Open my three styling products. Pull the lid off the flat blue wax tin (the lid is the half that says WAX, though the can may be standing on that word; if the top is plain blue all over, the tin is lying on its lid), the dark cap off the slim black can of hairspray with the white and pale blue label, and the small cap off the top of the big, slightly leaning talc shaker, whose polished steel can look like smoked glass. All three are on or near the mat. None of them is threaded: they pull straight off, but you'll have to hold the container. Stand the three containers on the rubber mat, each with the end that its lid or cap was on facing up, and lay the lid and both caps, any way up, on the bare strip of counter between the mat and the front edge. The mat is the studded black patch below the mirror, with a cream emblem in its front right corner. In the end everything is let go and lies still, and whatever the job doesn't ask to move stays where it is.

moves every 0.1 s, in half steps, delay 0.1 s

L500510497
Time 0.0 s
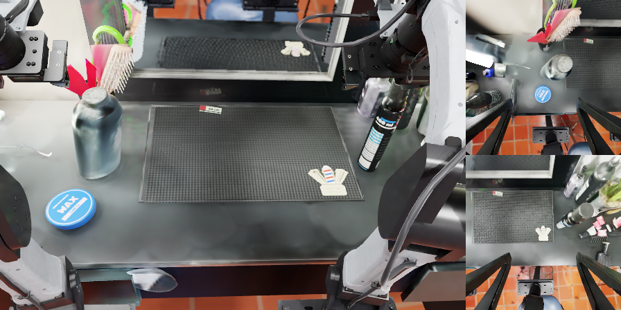C547 R563603389498588547600499506098 L424602381499589545600498505098

L499520496499498498500
L501544492496494498500
L502560486498490497500
L501586476491482495500
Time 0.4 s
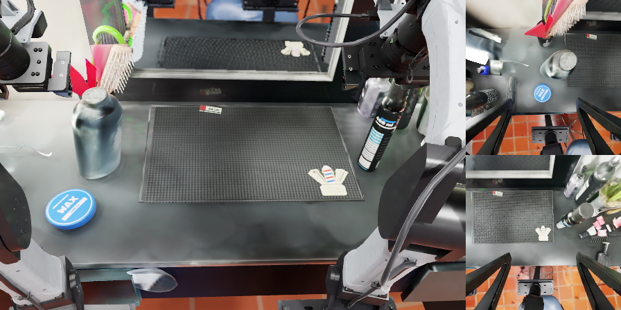C547 R563603389498588547600499506098 L424609380500591542600497506098

L501604472485476491500
L501618469479468489500
L500624467473462488500
L500622467467454488500
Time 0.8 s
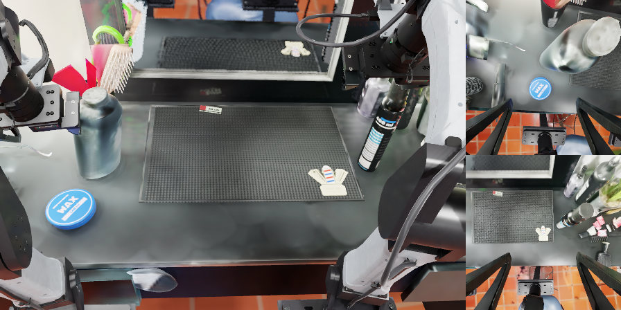C547 R563603389498588547600499506098 L424627377501595533598493516098

L501624472461448490500
L501622476459448494500
L500616477459448497500
L498592484474460500500
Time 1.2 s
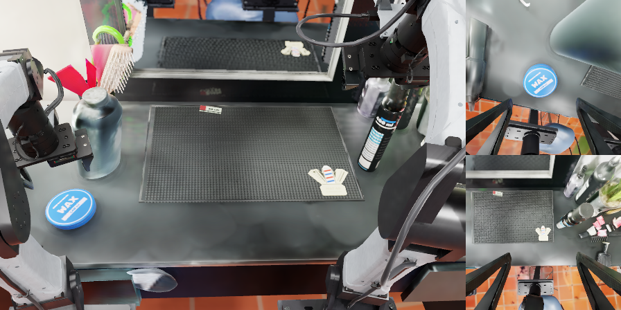C547 R563603389498588547600499506098 L425651370503600508590494542098

L497576492487472503500
L499550496495486504500
L500534497497492502500
L500518500
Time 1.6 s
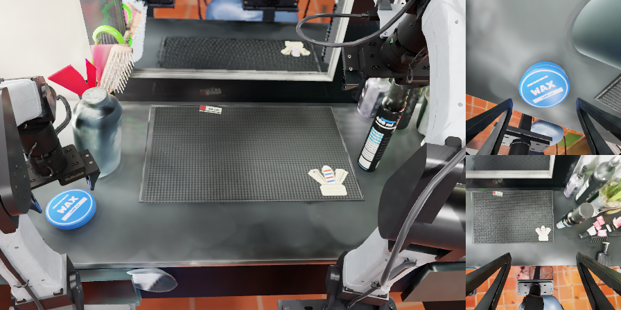C547 R563603389498588547600499506098 L425663369503600500584498555098

L501508502
hold
hold
hold
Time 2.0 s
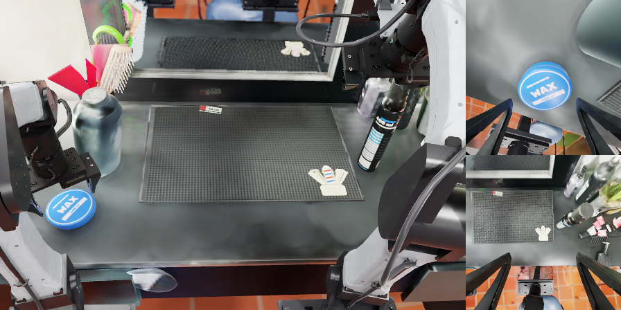C547 R563603389498588547600499506098 L425665368503600500583498556098

hold
hold
hold
hold
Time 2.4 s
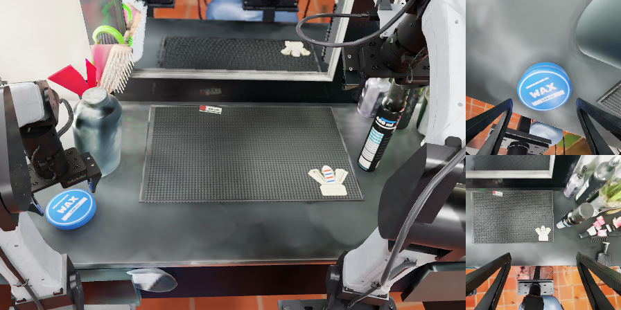C547 R563603389498588547600499506098 L425665369502600500583498556098

hold
hold
L500506500
L500512500
L502516499
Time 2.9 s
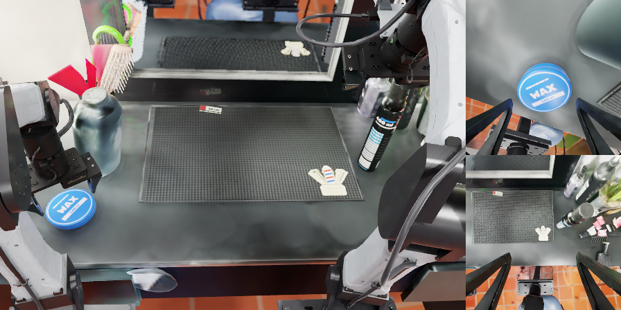C547 R563603389498588547600499506098 L425666369502600500583499556098

L502516499
L502514499
L502514499
L500514500
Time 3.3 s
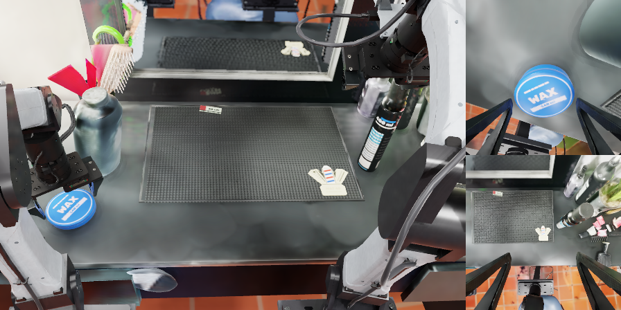C547 R563603389498588547600499506098 L425668369502600500583499556098

L499514498
L499512498
L500510497
L500504500
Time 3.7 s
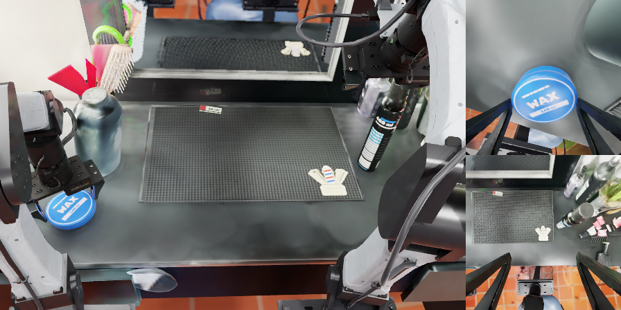C547 R563603389498588547600499506098 L425671369502600500583499556098

L500502500
hold
hold
R490502500505502506500 L500498500500500500460
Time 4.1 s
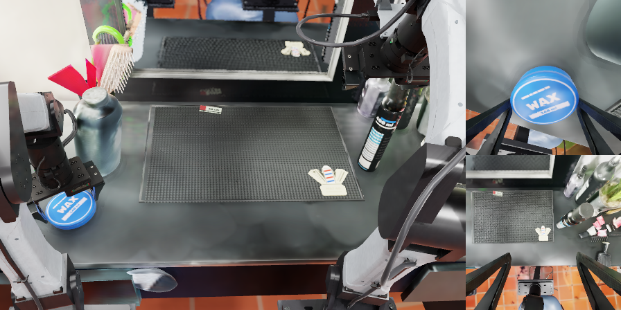C547 R563603389498588547600499506098 L425671369502600500583499556098

R480504500507504512500 L500498500500500500460
R448510502518506529500 L500498500500500500460
R419508500527508547500 L500498500500500500460
R384510492531508572500 L500486500500500500460
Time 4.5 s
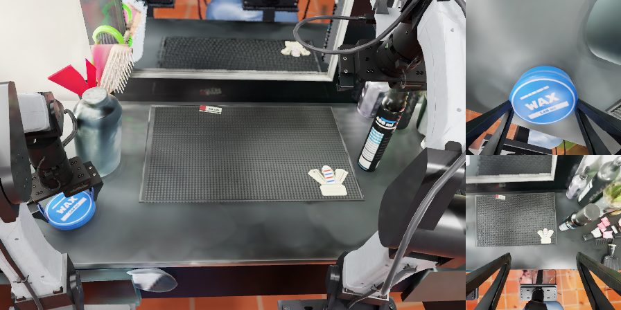C547 R562605390496587549600502505098 L425671369502600500583499556093

R360512488530506591500 L500474500
R346516479520498604500 L502442503506500498490
R343516468509488612500 L507410509513500497490
R349516456493478615500 L532396528544500485490
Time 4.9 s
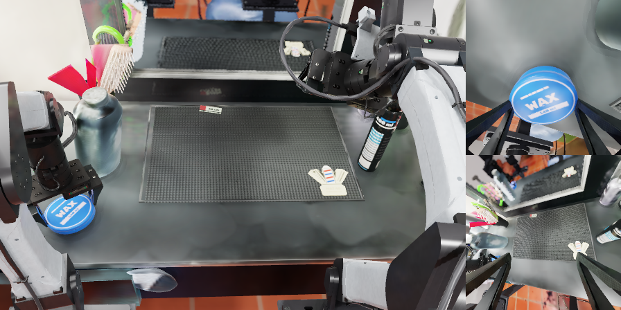C547 R541608391464563569591541510098 L426669365503600494583501556093

R354516444482468613500 L555400538573500473490
R366518433470456608500 L589408526588508456490
R374520421462446601500 L611420509589516445490
R390524411451434590500 L625420504588530441490
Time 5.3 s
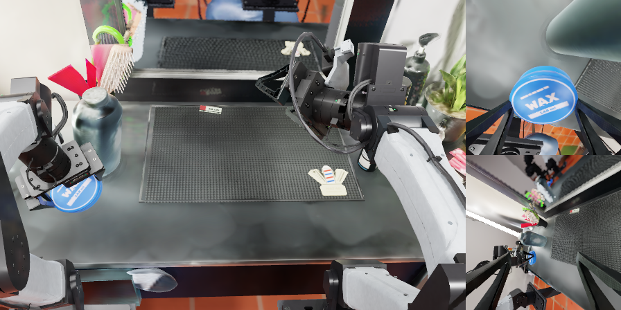C547 R520611388427531561555580524098 L433655369512594530583473550093

R401532400442424579500 L629414503591542441490
R421536399439420558500 L631412499589556445490
R435548398432418540500 L633410492584566449490
R450542410442428523500 L630412484578578454490
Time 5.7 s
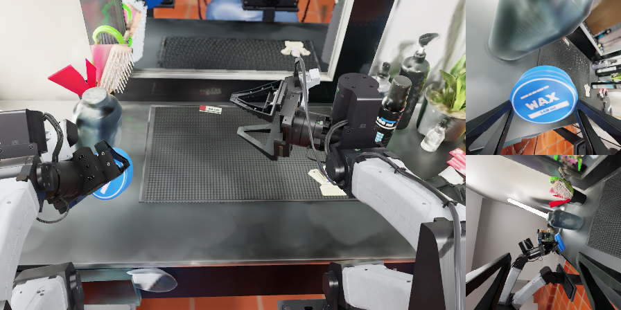C547 R505614377404504528511596524098 L449645371540563567578438511093

R457538419447438511500 L631414476575586459490
R467524442461458502500 L626418467568594467490
R473514463474476500500 L622428455561600475490
R484506477487488500500 L610440452554602481490
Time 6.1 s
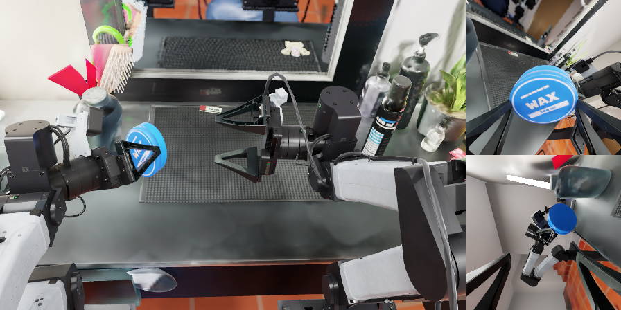C547 R498619368400500500500600505098 L467631373574522564560437451093

R490502487493494501500 L599450448547600486490
R497502492494496499500 L580462450537588492490
R498504494 L563462453531576494490
R498502494 L542456467530556497490
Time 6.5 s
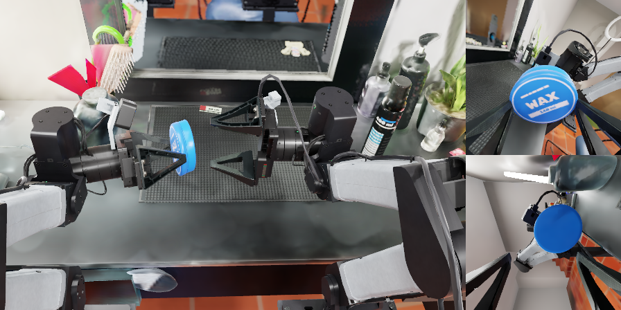C547 R496619367400500497500600502098 L482626369596504527525450417093

R498500494 L527458476523542497490
R498500494 L514468482517526499490
R499500496 L507472489513516500490
L502472493512510499490
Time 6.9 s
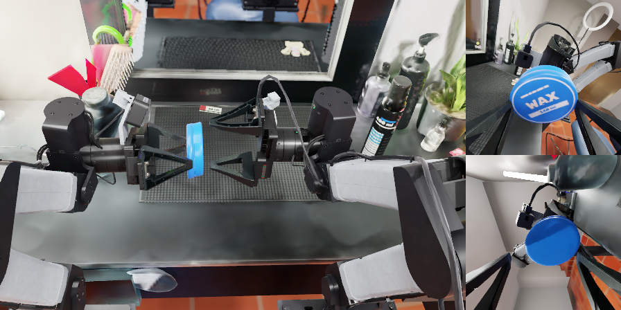C547 R496619366400500497500600501098 L487624367600501509509457410093

L502470496517508499490
L502474496513508500490
L500478497510508500490
L500474497516506500490
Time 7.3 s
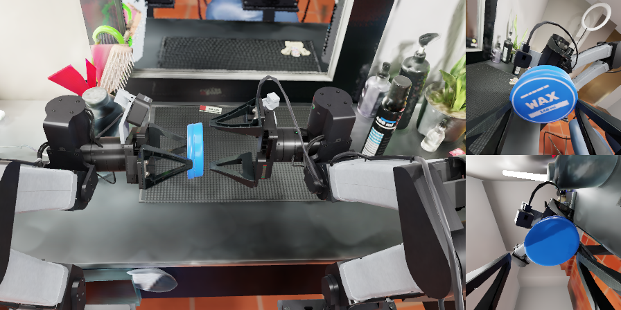C547 R496620366400500496500600500098 L487623366600501507507456411092

L500482497512504499490
L500490497507502499490
hold
L500506500493500501490
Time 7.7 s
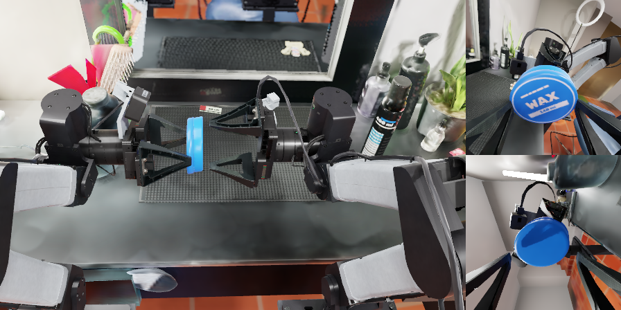C547 R496620366400500496500600500098 L487620366600501504504463407092

hold
hold
hold
R496500498
R492500499
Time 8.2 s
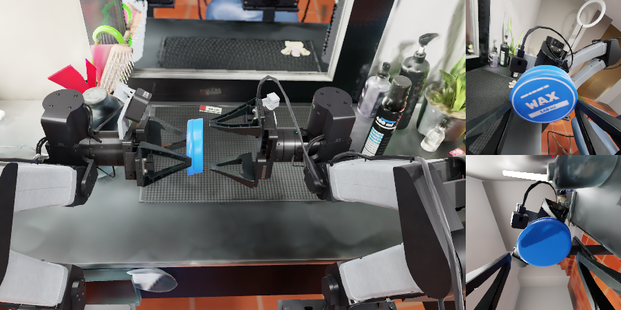C547 R496620366400500496500600500098 L487621366600501504504461408092

R488500501501504502500
R488500504
R488502507500508500500
R487504510497510500500
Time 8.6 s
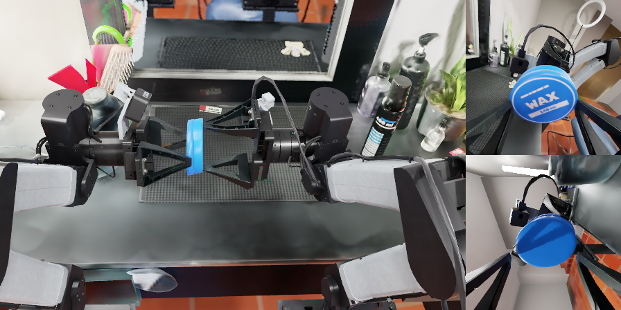C547 R494619364400499493499600501098 L487621366600501504504461408092

R487504510500510500500
R489502511500510500500
R489502511500510500500
R487502513500512500500
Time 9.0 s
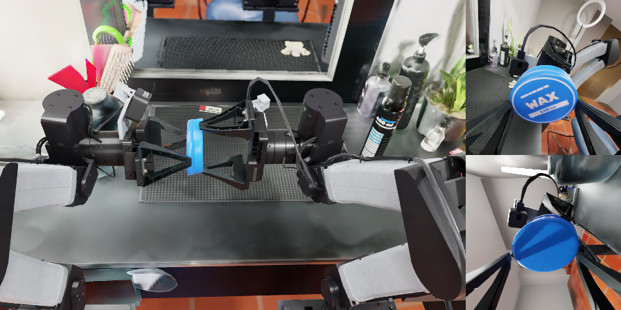C547 R492619364400500494500600500098 L487621366600501504504461408092

R491502512500510500500
R496502514501510502500
R500502513503508500500
R499502511500508500500
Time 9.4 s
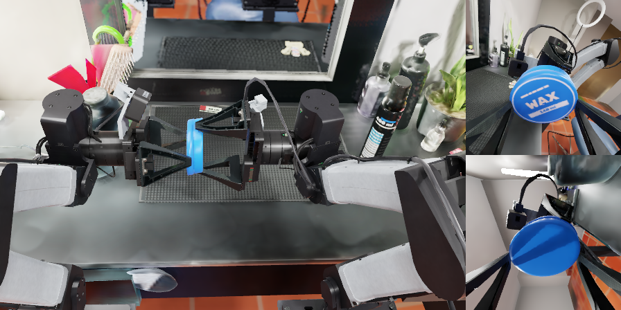C547 R491619364400500495500600500098 L487620366600501504504461408092

R499502511502508499500
R499502511502508499500
R500500510503506500500
R501498504
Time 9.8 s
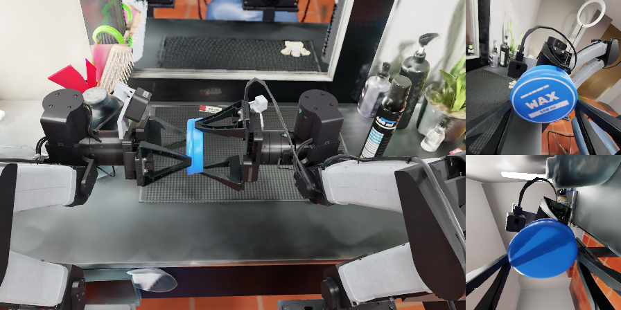C547 R490620365400500498500600499098 L487620366600501504504461408092

hold
hold
hold
hold
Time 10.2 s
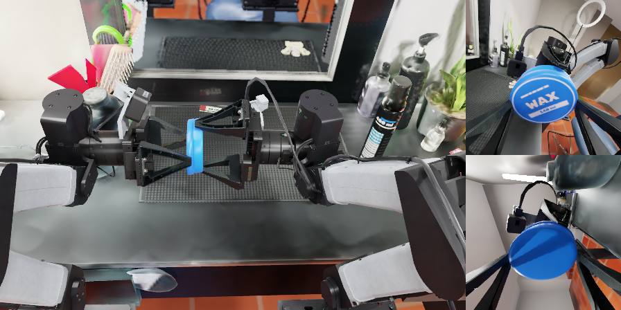C547 R490620365400500499500600500098 L487620366600501504504461408092

hold
hold
R502500499500500500460
R502500499500500500460
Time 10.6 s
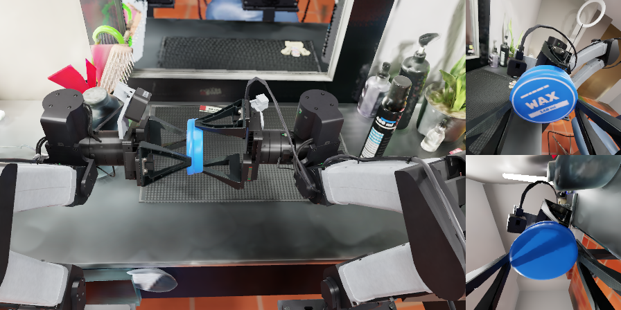C547 R490620365400500499500600500095 L487620366600501504504462408092

R502498499501498502460
R500498500501498502460
R499498498500498500460
R503498500
